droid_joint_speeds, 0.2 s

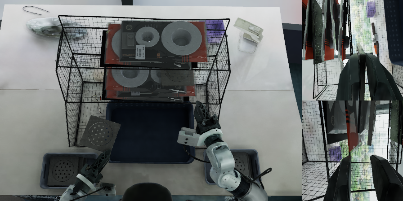R joints -39 -58 5 -47 -30 45 55, 344 -140 286, 94 28 -20, 22 -4 97, 25. L joints 19 35 30 -49 30 -29 -30, 229 128 196, 81 -58 -5, 0 8 -100, 9. Camera -1 4 1147, 39 -1 -92, -1 -100 1

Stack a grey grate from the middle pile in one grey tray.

[-0.35, 0.10, 0.33, 0.23, -0.12, 0.06, -0.02, 0.68, 0.63, -0.38, 0.27, 0.22, 0.21, -0.58, 0.40, 1.00]
